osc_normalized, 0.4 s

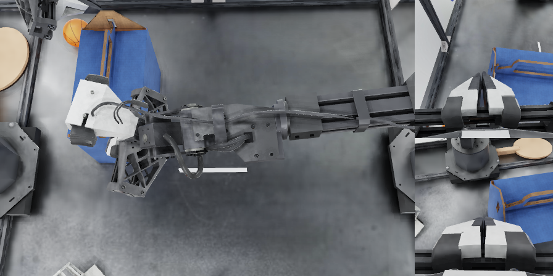R -8 160 213, 12 66 -74, 98 -18 0, 0. L 256 209 217, 9 -81 -58, -99 -12 1, 0. Camera -173 -7 781, 30 2 -95, 0 -100 -2

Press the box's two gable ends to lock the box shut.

[0.003, 0.003, 0.002, 0.000, 0.000, 0.000, 1.00, 0.000, 0.000, 0.000, 0.000, 0.000, 0.000, 1.00]
